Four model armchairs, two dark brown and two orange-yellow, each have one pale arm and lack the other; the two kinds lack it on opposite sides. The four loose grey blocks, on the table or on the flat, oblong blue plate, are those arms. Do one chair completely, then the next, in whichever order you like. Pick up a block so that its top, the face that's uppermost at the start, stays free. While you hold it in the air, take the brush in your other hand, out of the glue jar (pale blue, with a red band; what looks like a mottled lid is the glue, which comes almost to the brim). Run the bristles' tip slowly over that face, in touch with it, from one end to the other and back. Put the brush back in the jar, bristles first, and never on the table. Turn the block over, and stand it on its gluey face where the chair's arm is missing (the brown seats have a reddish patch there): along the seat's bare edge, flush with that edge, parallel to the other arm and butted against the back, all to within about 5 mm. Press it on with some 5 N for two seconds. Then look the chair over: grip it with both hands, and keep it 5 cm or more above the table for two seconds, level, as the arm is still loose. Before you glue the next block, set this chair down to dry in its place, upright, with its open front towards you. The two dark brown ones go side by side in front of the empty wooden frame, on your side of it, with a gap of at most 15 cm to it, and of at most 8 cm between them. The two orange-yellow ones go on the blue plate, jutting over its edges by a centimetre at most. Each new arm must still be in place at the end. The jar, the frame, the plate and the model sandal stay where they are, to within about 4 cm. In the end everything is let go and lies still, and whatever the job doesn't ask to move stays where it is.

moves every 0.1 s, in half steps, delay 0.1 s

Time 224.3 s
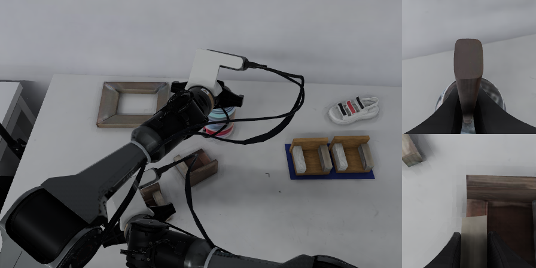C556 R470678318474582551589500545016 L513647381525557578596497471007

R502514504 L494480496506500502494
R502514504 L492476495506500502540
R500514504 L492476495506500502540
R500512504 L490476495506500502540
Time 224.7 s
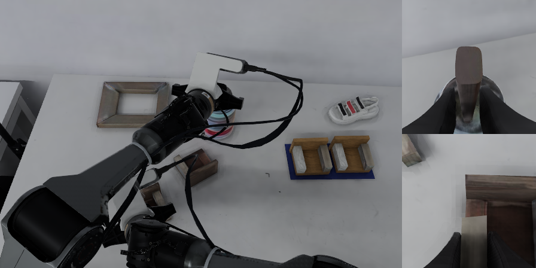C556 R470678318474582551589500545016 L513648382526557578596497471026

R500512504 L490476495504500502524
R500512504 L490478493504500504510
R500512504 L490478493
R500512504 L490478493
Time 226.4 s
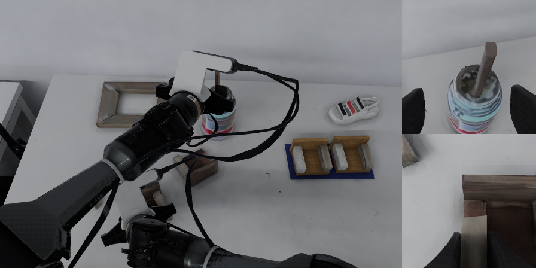C556 R470680319474582551590501544016 L506634370525554581596496473059

L439450494508488494500
L448480509504488494500
L461498516502490494500
L474500508502494496500
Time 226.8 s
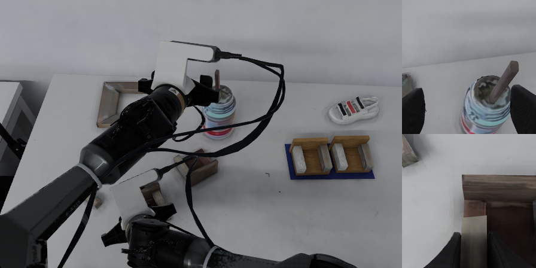C556 R470680319474582551590501544016 L499628371523550583597492478059

L484498501
L490500497
L490498497
L490498497
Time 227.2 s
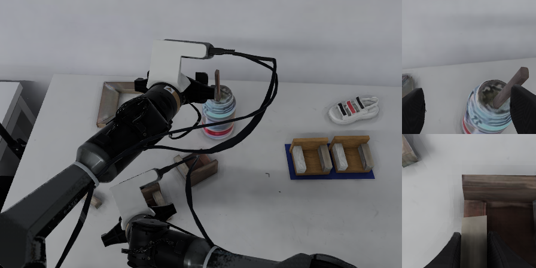C556 R470680319474582551590501544016 L498628371523550584597490479059

L490498497
L490498497
L490498497
L490498497
L490498497
L490498497
L492496497
L494494496
L496490496
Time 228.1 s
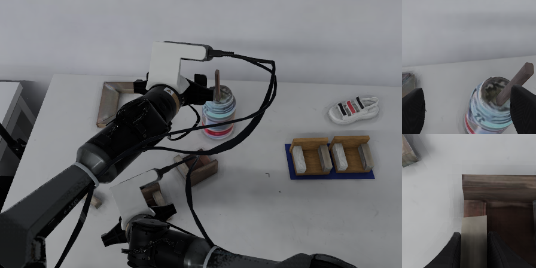C556 R470680319474582551590501544016 L497629371522550583598491480059

L496490496
L496490498
L496490498
L496490496
L496490496
L496490496
L496490496
L496490498
L496490498
L496490496
L496490496
R498500504 L496490496
R497498508 L496490496
R493500516500502500490 L496490496
R489496523 L496490498
R487496523502502502490 L498494498
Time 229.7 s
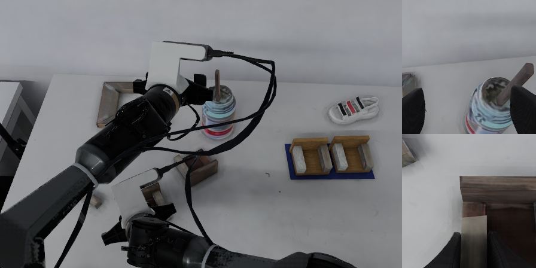C556 R470681320475582551590501543016 L497628371522550584598492479059

R487498519
R489498513502500502490
R491496509
R496500504
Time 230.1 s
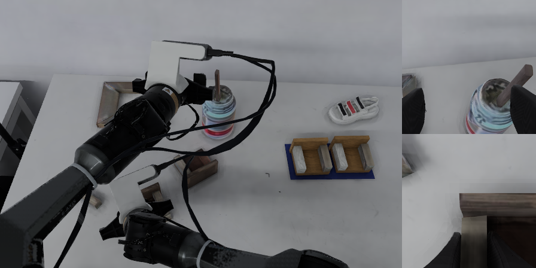C556 R468682322475582551590501543016 L497628371522550584598492479059

R502508502500500498490
R506516500498502498490
R508524500498502496490
R508524500
R508522500
R508522500
R508522500
R508522500
R508520500
R508520500
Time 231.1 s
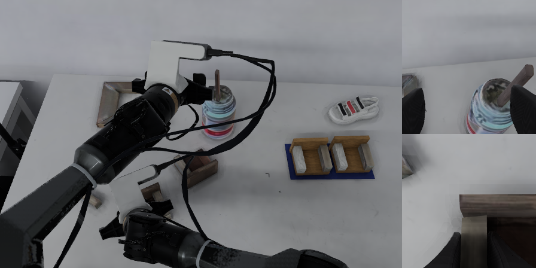C556 R468682322474582551591502542016 L497628371522550584598492480059

R508520500
R508520500
R508520500
R508520500
R508520500
R508520500
R508520498
R508520498
R508520500
R508520500
R508520498
R508520500
R508520500
R508520498498500494490
R508520498
R508520500
R508520500
R508520500
R508520500
R508520500
R508518498
R508518498
R508518500
R508518500
R508518500
R508518498
R508518500
R506506502500500498490
R502494502502500500490
R502496502502500498521
R502496502502500498521
R502496502502500498516
R500484504
R498480504
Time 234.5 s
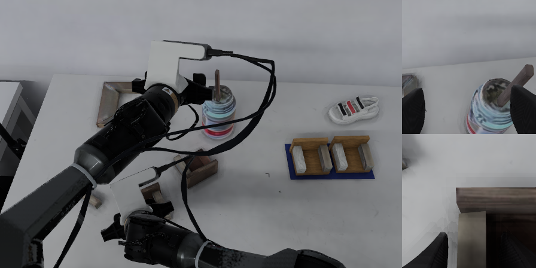C556 R469685322476583551591501542035 L497628371522550584598492480059

R498480504
R498480504
R498480504
R498480504
R500472500
R502462496
R506448496
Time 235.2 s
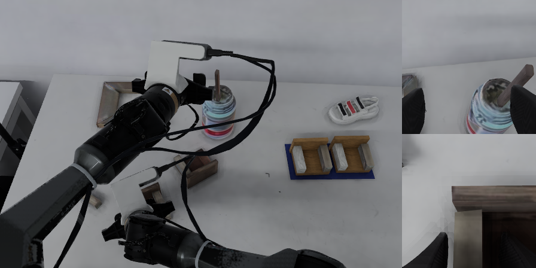C556 R470684322477583551591499541035 L497628371522550584598492480059

R510436495504500506500
R529426508503504514500
R545426521503508518500
R577428541502514526540
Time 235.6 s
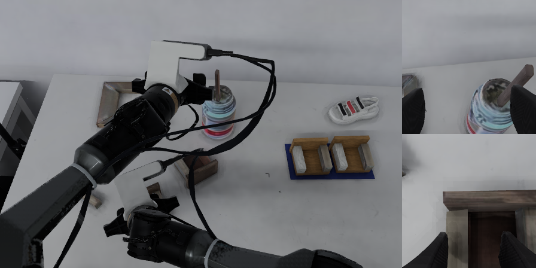C556 R473676323476582552592501540035 L497628371522550584598492480059

R596430556502518534540
R613436551502518540535 L494514494492494498481
R619440541503518546516 L485528487484488495481
R613444515501514554505 L468556470469472492490
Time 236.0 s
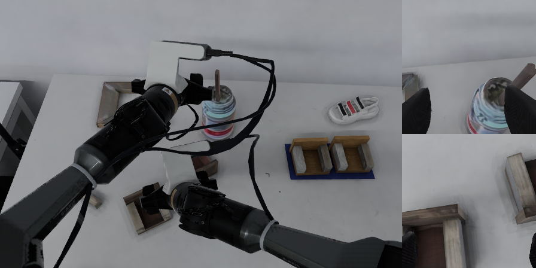C556 R492666331471578556595515529081 L496629371520551584598492481046

R606448495502512560500 L455578455457458487500
R579442481500508570500 L439600428443440485500
R555434475499508580500 L430614404435428486500
R523408485502504592500 L439622384438430494500
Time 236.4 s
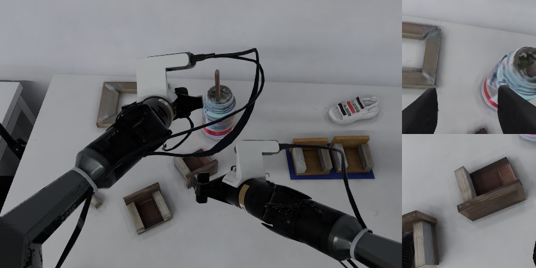C556 R512658331455566560589542520084 L488639363505568573598484509041

R504388494504502598500 L452626373442436502500
R487362509510496596500 L474628367455454513500
R483346523518496589500 L488632367463468520500
R485336547521498581500 L494622376474484526500
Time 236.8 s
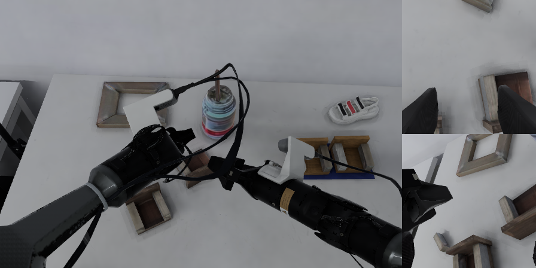C556 R516641331433538564562576520084 L484657343486585551590489543041

R490332561525500575500 L493610388482494527500
R494336562526502567500 L487586415488498527500
R499352556526502559500 L480568437491498523500
R503388542519502547500 L478546463493498520500
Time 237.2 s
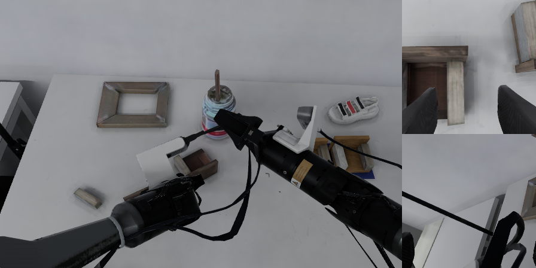C556 R516615340427503569534589532084 L487670326481588544589497545041

R504414532514500539500 L475534480493498518500
R499444522508498530500 L471526486493496520500
R497462514505498524500 L469524488493496520500
R497472510503498520500 L469524488493496520500
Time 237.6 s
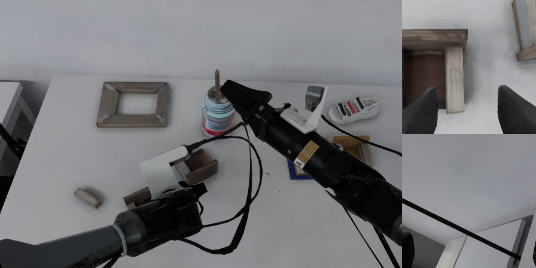C556 R516608344428494569526590535084 L488671325482588545589496545041

R497474508503498518500 L469526488493498520500
R497474508503498518500 L469526488493498520500
R497474508503498518500 L469526488493498520500
R497474508503498518500 L469526488491496521500
R497474508505498518500 L469524488491496521500
R496478506505498516500 L471520488493496516500
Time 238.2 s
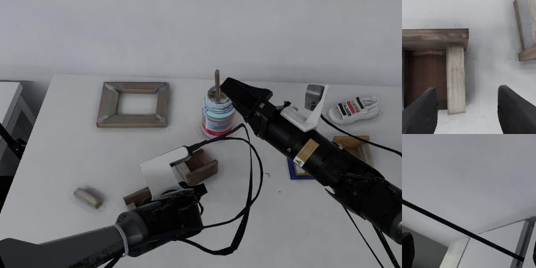C556 R516607344428492569524590535084 L487672325480587544589498545041

R498480504503498514500 L473516490495498516500
R498480504503500512500 L473516490495498516500
R498480504505500512500 L475514490495496514500
R498482504505498512500 L475514492495496514500
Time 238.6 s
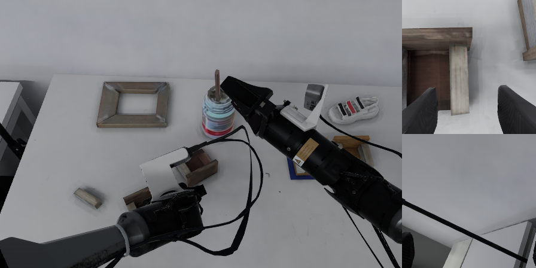C556 R516607344428492569523591535084 L487673325479587544590499545041

R496482502505498510500 L475514492495496514500
R496482502505498510500 L475514492495496514500
R496482502505498510500 L475514490495496514500
R496482502505498510500 L475514490495496514500
R496482502505498510500 L479512491495498512500
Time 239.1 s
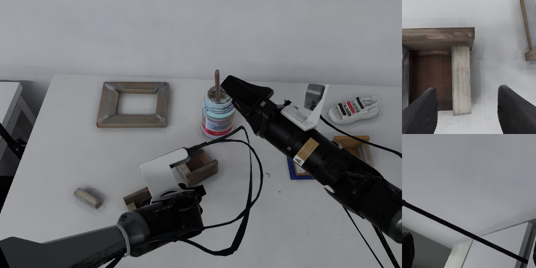C556 R516607344428491569523591536084 L486673324478587543589500545041

R498484502503498510500 L482510493497498510500
R498490500502500506500 L482510493497498510500
R500494500 L482510493497498510500
L484510493497498510500
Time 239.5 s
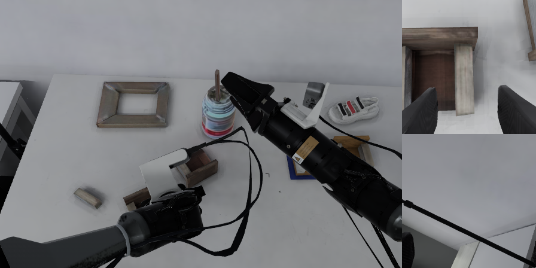C556 R516605345428488569520591537084 L486673324478587543589500545041

L484510493497498510500
L486508495497498508500
L488508495497498508500
L488508495497498508500
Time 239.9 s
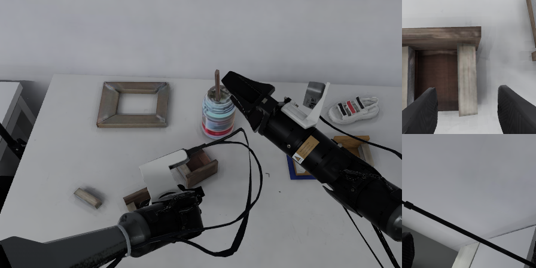C556 R516605345429488569520591537084 L485673324477587543589502545041

L486516499496498506500
L486524505496498506500
L483538511496498506500
L483548517
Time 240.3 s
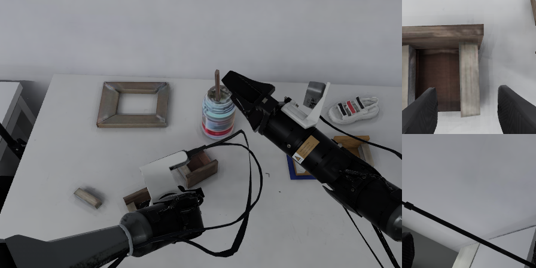C556 R516605345429487569520591537084 L485675324476587542589503545041

L481550519
L479546519
L483536515
L485526509
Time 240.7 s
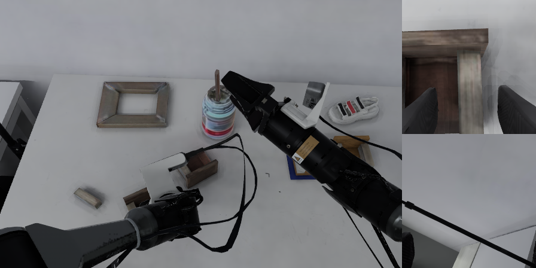C556 R516605345428487569519591537084 L483683327475587542589504545041

L486516505
L488510501
L488508499498496502495
L488506497498496502495
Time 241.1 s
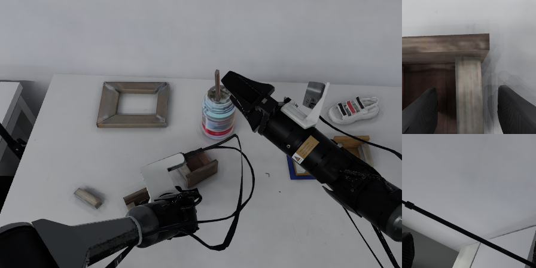C556 R516605345428487569519591537084 L483684328476587542589503545039

L488506497496496502494
L490506499496498504494
L490504499498498504494
L490504497498498504494
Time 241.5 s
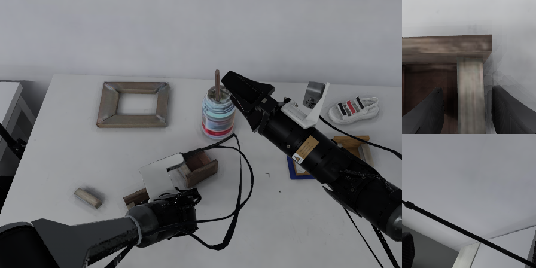C556 R516605345428487569519591537084 L482684328475587542589503545031

L490504497498496502494
L490504497498498504494
L490504497498498504494
L490504497498498502494
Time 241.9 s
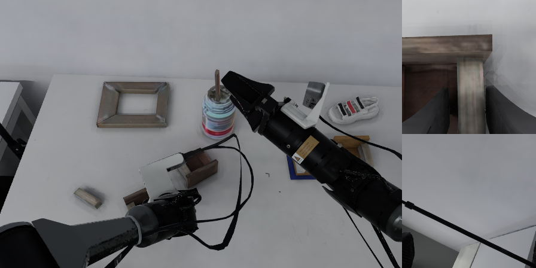C556 R516605345428487569519591537084 L482684328475587542589504545022

L490504499498496502494
L490504497498496504494
L490504497496496504494
L488504497496496504494
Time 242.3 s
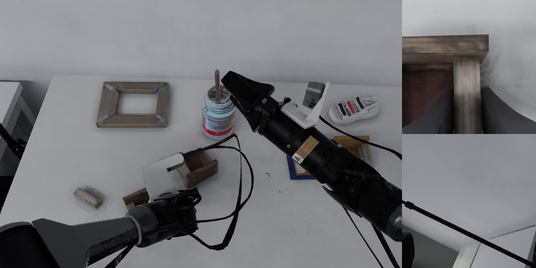C556 R516605345428487569519591537084 L483684328476587542589503545016

L488504497498498504495
L490504497498496504495
L490494497498496504507
L490486499
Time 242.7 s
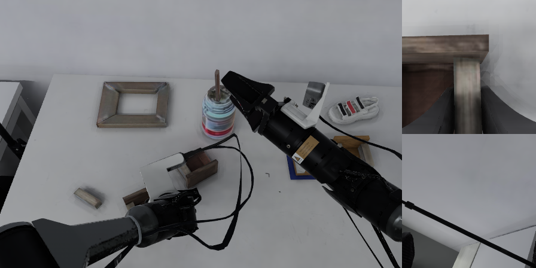C556 R516605345428487569519591537084 L483684328476587542589503545016

L492472500498500504500
L494458502498502502500
L503440510498514498500
L509428515498526496500
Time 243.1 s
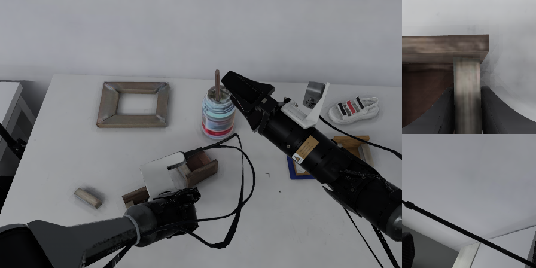C556 R516605345428487569519591537084 L483681328477588542591504541016

L517420521500544496500
L526416524500558494500
R496516500496498500500 L529412522504570494500
R494532498492498500500 L533408520505578492500
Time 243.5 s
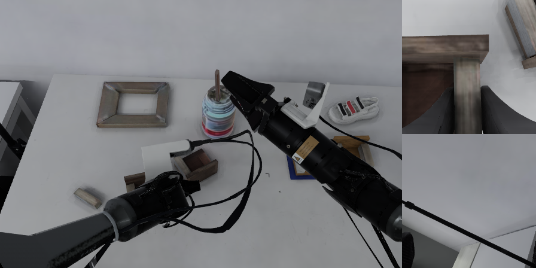C556 R516605345428487569519591537084 L484670331489589544599504515016

R490570495482494501500 L528404506507580492500
R485602491472494500500 L526402496507580492500
R481634481462490500500 L523402483507578490500
R478648471458488503500 L522404473509578489500
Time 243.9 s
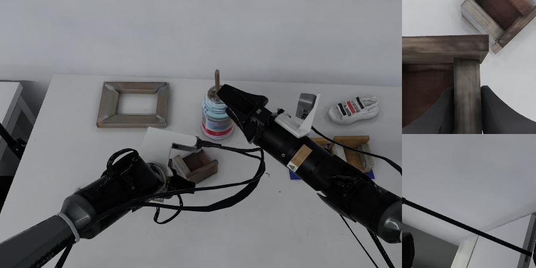C556 R514617343426495567519594527084 L486658330510590543596503471016

R465638448458482509500 L522414469509570489500
R452622431461476514500 L524424470509560487500
R443588417465472522500 L525438478509544487500
R441562414472470526500 L523448487509530485500
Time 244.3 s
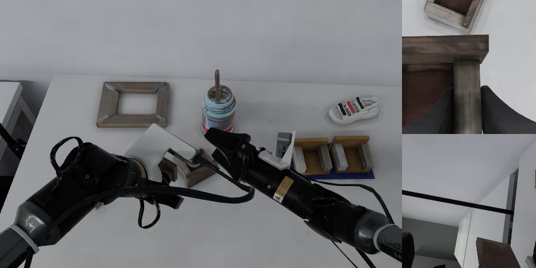C556 R507638334419505558512599508084 L485649323524590536579503439016

R455536427477476523500 L522460499509516485500
R468522442483482519500 L523466509509506485500
R486512467489490511500 L525472514507500484500
R497508482494494504500 L525472514507498484500
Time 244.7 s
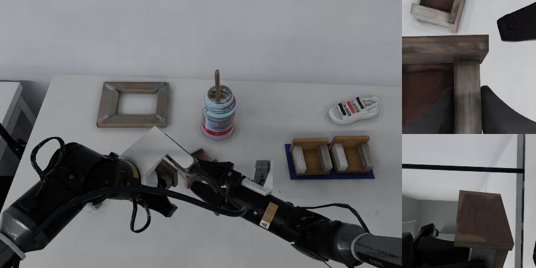C556 R500642324413501549500600500084 L485647321527590534575503433016

R502506492 L525472514507498484500
R504508494 L525474514507498484500
R504508494 L525472514507498484500
R504508494 L525472514507498484500
R504508494 L525472514507498486500
R504508494 L525472514507498486500
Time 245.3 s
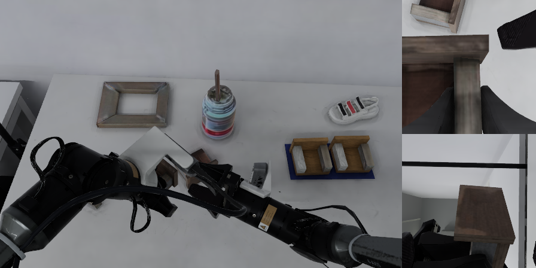C556 R500642324412500548500600499084 L485647321527590534575503433016

R504506494 L525472514507498484500
R502504496 L523474517507498484500
L523474517507498486500
L525474516507498484500
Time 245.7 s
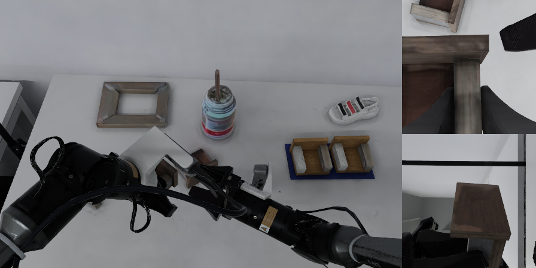C556 R500643323412501548500600498084 L485647321527590534575503433016

L525472516507498484500
L525474516507498484500
L525474514507498484500
L525474514507498484500
L525472516507498486500
L525474516507498486500
L525474514507498484500
L525474516507498484500
L525474516507498486500
L525474516507498486500
L525474514507498484500
L523474517507498484500
L525474516507498486500
L525474514507498486500
L525474514507498484500
L523474517507498484500
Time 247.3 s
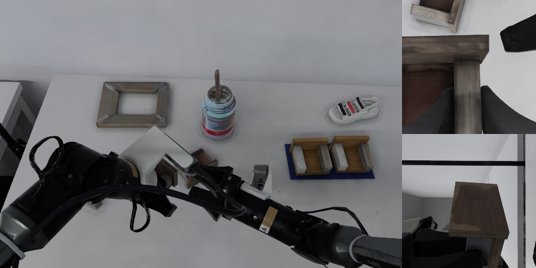C556 R500643323412501548500600498084 L485647321527590534574503433016

L523474517507498486500
L525474514507498486500
L525474514507498484500
L525474516507498484500
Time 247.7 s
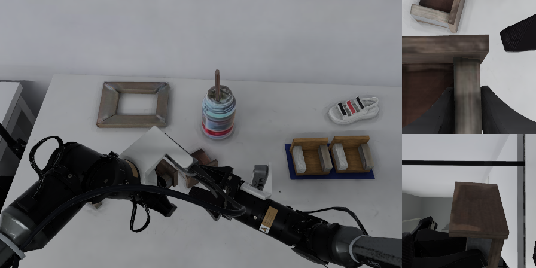C556 R500643323412501548500600498084 L485647321527590534574503433016

L523474517507498486500
L525474514507498486500
L525474514507498484500
L525474516507498484500
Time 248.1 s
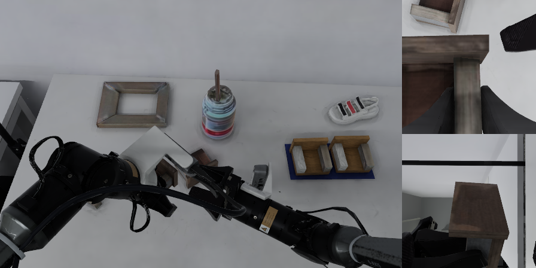C556 R500643323412501548500600498084 L485647321527590534574503433016

L525474516507498486500
L525474514507498484500
L525474514507498484500
L525474516507498486500
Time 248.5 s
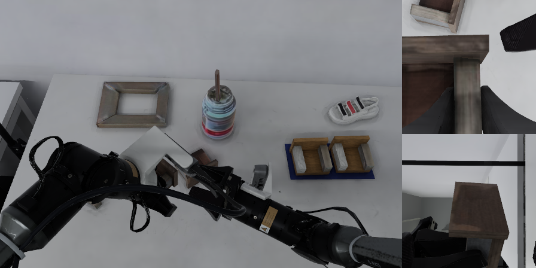C556 R500643323412501548500600498084 L485647321527590534574503433016

L525474514507498484500
L525474514507498484500
L525474516507496484500
L525474514507498484500
